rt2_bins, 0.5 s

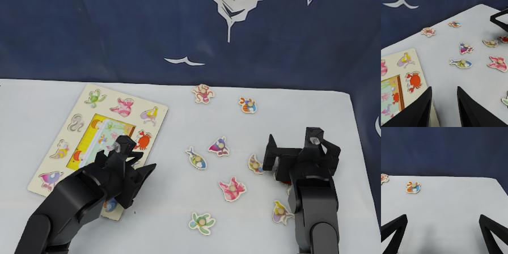R 435 -237 64, 92 0 -39, 0 -100 0, 99. L 364 79 89, 64 -56 -53, -66 -75 1, 34. Camera 96 -21 747, 47 1 -88, 3 -100 0

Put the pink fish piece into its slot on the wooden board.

0 128 128 128 128 128 128 2 111 94 125 134 137 88 167
